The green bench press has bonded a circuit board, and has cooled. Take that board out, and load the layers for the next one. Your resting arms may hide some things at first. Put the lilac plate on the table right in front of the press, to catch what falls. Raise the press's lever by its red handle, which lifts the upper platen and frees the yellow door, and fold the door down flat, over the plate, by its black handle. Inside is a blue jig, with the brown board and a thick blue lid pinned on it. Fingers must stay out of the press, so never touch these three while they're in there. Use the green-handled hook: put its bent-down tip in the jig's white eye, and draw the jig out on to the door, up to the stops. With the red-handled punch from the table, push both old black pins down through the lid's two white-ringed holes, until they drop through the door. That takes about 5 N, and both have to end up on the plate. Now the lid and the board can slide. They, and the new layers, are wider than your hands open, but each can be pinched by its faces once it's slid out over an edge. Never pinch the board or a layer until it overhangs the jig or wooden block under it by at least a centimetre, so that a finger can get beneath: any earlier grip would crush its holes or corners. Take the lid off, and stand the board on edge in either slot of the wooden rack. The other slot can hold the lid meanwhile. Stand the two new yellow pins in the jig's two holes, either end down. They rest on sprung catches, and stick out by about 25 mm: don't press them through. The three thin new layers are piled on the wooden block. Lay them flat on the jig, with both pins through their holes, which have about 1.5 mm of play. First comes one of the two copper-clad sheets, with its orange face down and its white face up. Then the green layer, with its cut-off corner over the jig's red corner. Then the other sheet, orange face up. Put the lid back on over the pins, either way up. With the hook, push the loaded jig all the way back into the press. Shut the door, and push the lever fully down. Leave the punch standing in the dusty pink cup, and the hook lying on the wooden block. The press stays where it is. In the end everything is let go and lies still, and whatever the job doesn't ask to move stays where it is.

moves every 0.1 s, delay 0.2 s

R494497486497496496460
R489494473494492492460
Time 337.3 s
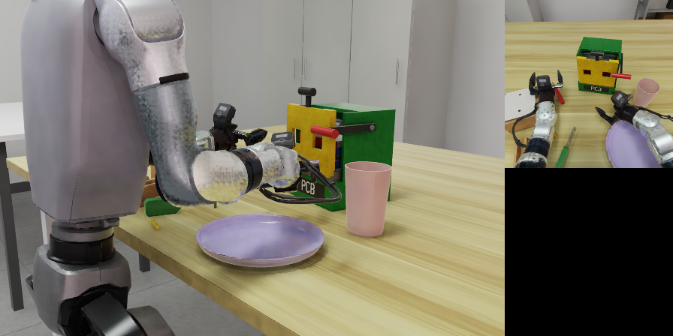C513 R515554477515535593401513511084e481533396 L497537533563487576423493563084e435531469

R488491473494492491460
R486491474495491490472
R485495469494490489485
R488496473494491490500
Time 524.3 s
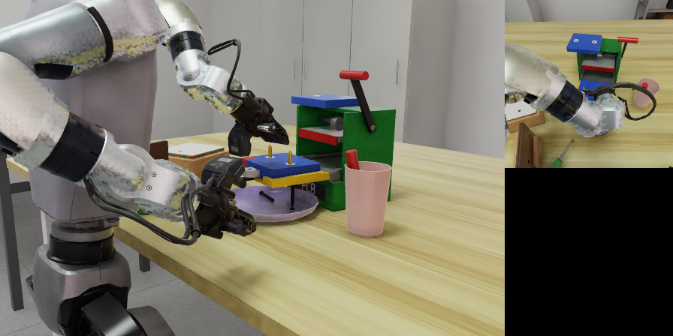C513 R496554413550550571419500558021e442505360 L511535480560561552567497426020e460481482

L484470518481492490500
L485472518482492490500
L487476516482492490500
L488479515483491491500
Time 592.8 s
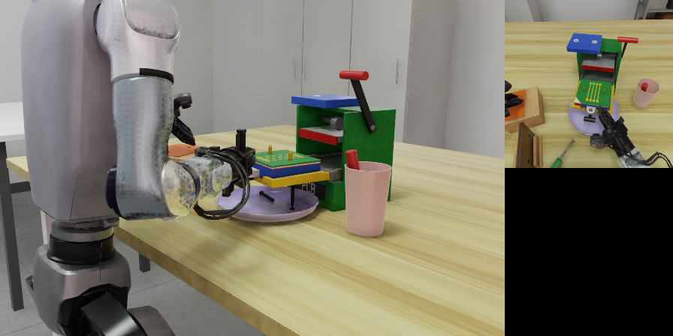C513 R498540471540499592499600501008e471533384 L463546532568570522485485598023e402496493

L493487496522505497500
L491489497523505497500
L491491497523505498500
L490492497523504498500
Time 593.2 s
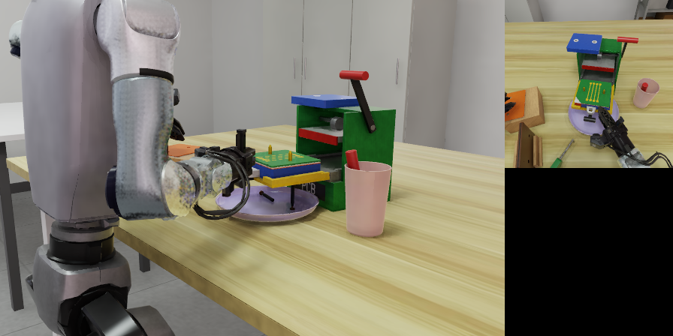C513 R498540471540499592499600501008e471533384 L458542532570563535489461592023e396489490

L488494497523504499500
L486496496522504500500
L484499495522503500500
L483500495521503501500
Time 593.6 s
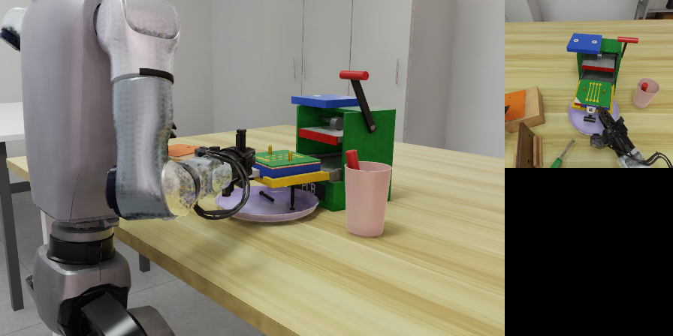C513 R498540471540499592499600501008e471533384 L453540531572550549491437577023e394485489

L483501495521503501500
L482502494521503502500
L481503494521503502500
L480504494521503503500
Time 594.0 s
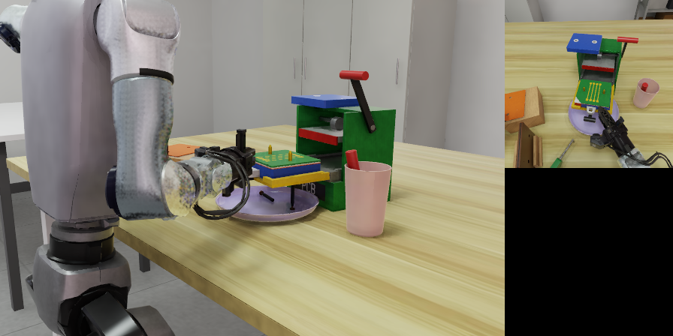C513 R498540471540499592499600501008e471533384 L448538531573535558493419558023e393485488

L479506495521502503500
L478507494522502503500
L477511494522502504500
L477515494521502505500
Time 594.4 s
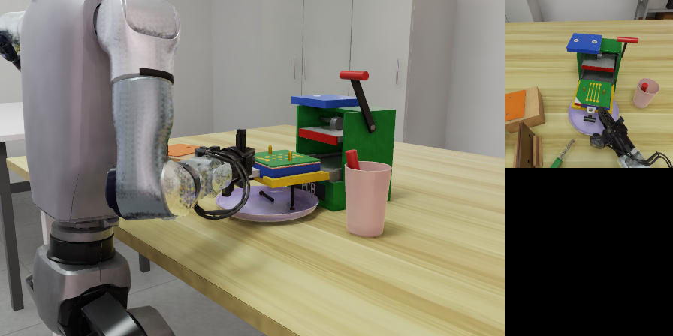C513 R498540471540499592499600501008e471533384 L443538529574519564493407535023e390490486

L481522494517502505500
L484526494512501505500
L487526494508501506500
L488523495505501506500
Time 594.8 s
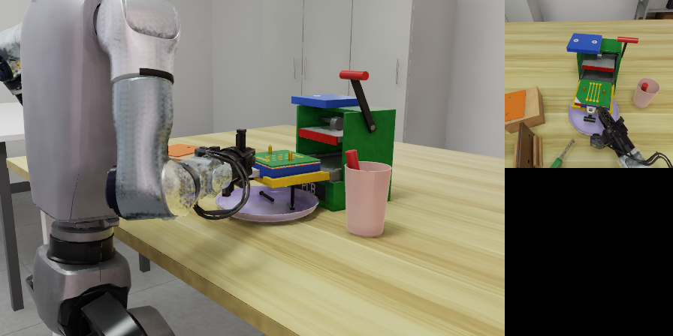C513 R498540471540499592499600501008e471533384 L437541529574503567494401511023e389499483

L490520495503501505500
L491518494502501504500
L493515494501501503500
L497512496
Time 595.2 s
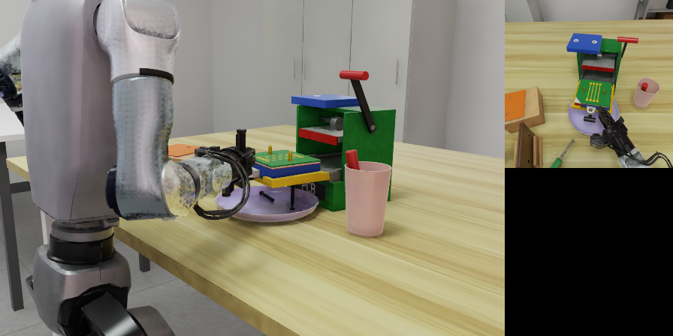C513 R498540471540499592499600501008e471533384 L434547529574500567497400502023e389506481

L500510498
L502510500499501503500
L502511500498501503500
L500510498498501503500
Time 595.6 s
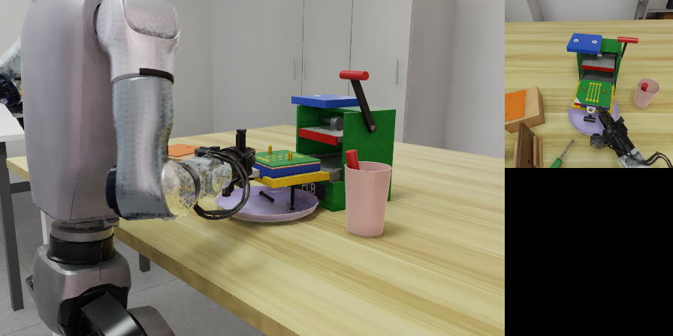C513 R498540471540499592499600501008e471533384 L435548530574498567498400500023e391509480

L498509495498501503500
L498508494498501502500
L498508494498501502500
L498508494498501502500
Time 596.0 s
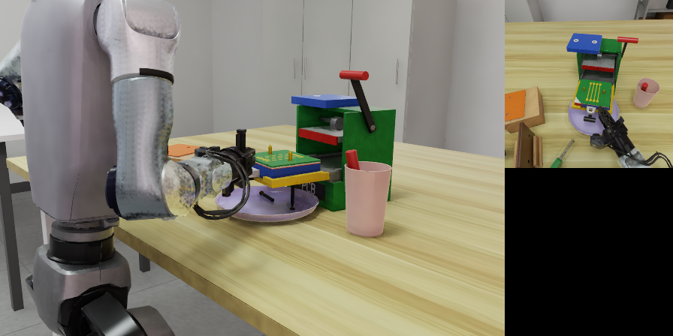C513 R498540471540499592499600501008e471533384 L435549531574498567498400499023e392510481

L497507495498501502500
L498505496
L498503497
L499502498
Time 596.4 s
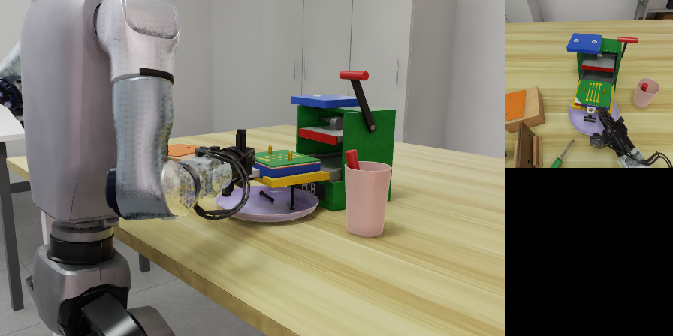C513 R498540471540499592499600501008e471533384 L435550530574500567499400500023e392510481

hold
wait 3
L505499505
L509499509500499500500
L511500510
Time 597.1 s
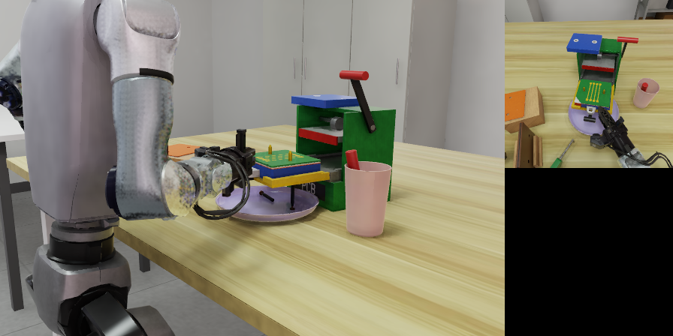C513 R498540471540499592499600501008e471533384 L435551530575501566500400501023e392510480

L506500507
L505500506
L505500506
L506499508
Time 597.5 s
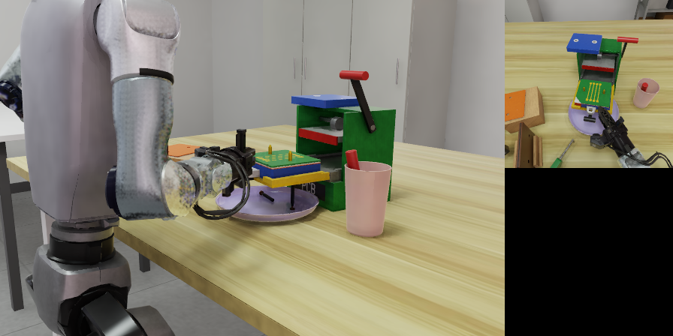C513 R498540471540499592499600501008e471533384 L438551532575501566500400502023e393511481

L505500507
L505500507
L504500505
L503500504500499500494
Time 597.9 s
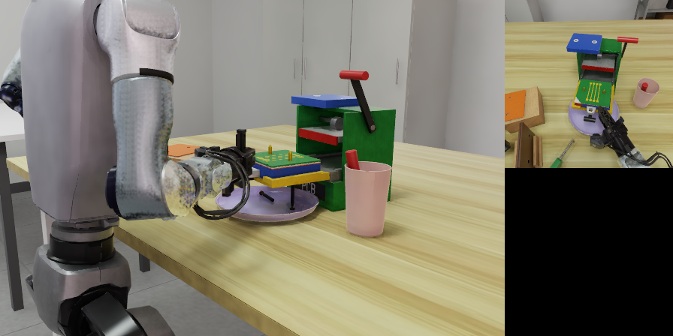C513 R498540471540499592499600501008e471533384 L440551534575501567500400501023e395512482

L501500502500499500494
L501499502500499500488
L501499501500499500489
L500499502500499500492
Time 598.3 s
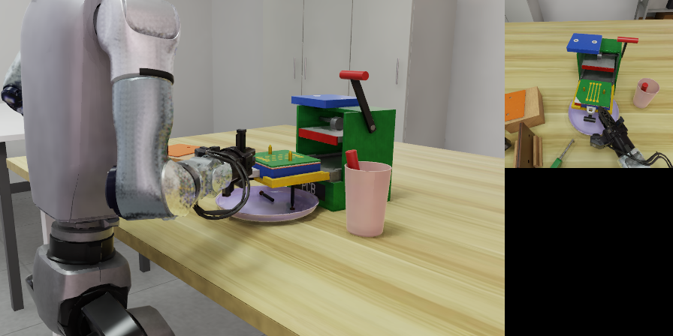C513 R498540471540499592499600501008e471533384 L441551535574501567500400501016e395512482

L500498502500499500495
hold
hold
hold
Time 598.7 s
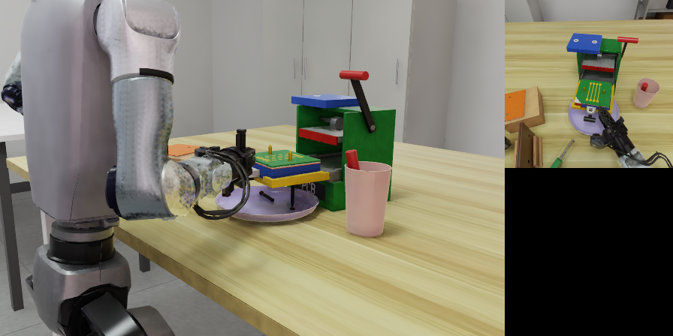C513 R498540471540499592499600501008e471533384 L441551535574501567500400501003e395512482

hold
L499500500500500500504
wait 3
R497496490500493500520 L505487498498502500500
R494492480499486500520 L511473496495504499500
R495490483500487501510 L513474495496504497500
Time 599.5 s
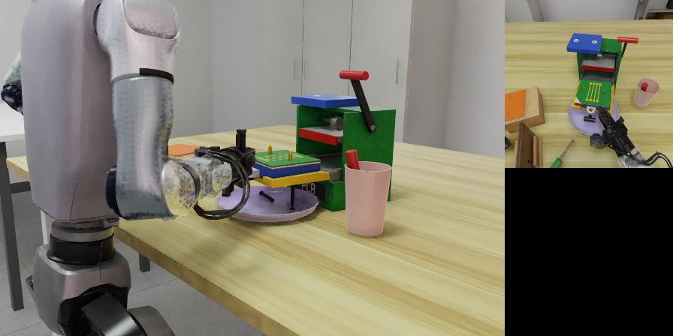C513 R498540470539499592499600501013e471532383 L441550535574502567501400502003e395511483

R495488486501488502500 L523472494494505494500
R496489485501489502500 L527471493492506494500
R497490480499487502500 L531465491490508494500
R498491487501491502500 L524474493493506494500
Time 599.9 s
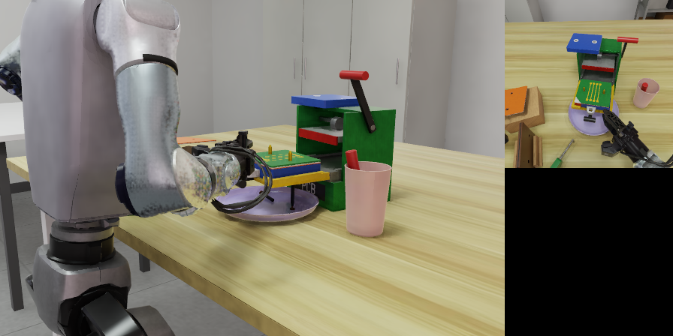C513 R496538464525501597499600499027e476528376 L445543534577507563502400509003e392503485

R500491484500491502500 L525475491492507494500
R500490479499489503500 L529474489491509494500
R501489473497487502500 L533469487490511494500
R503486472497487504500 L535471485489511494500
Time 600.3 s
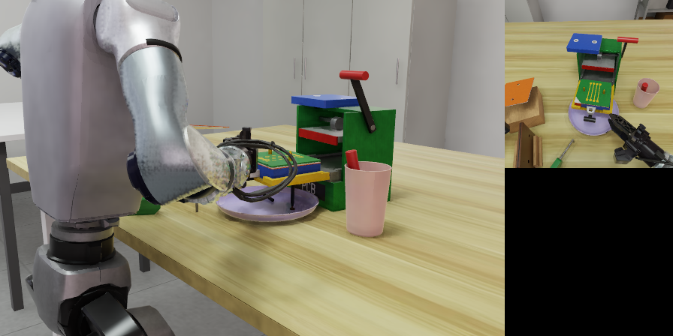C513 R495536458511503599498600497027e482521369 L453535531582512556501402520003e392495487

R505485469496488504500 L536472483489512495500
R507486471496489505500 L534475484491511495500
R510485474495491506500 L533476481492513496500
R513485475494491508500 L533476478492515496500
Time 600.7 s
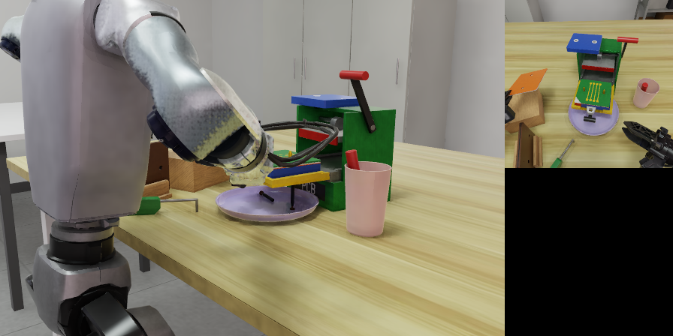C513 R495533447494511599496599489027e488507362 L464528526589517543502406533003e394490489

R513486479494493507500 L529478480493513496500
R515485485494495510500 L527478477494514496500
R517483490494496512500 L527478473493516496500
R516486493494497510500 L523480476495514496500
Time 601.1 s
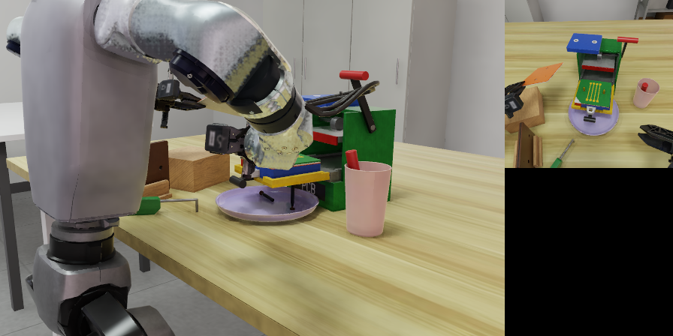C513 R497530438480518596489597479027e493495361 L473522519594520526507410542003e396489490

R515485500494499513500 L522481474496516496500
R516481507493500515500 L522481470496518496500
R515483507495501512500 L518482476497514496500
R514481513497504513500 L514487476498514498500
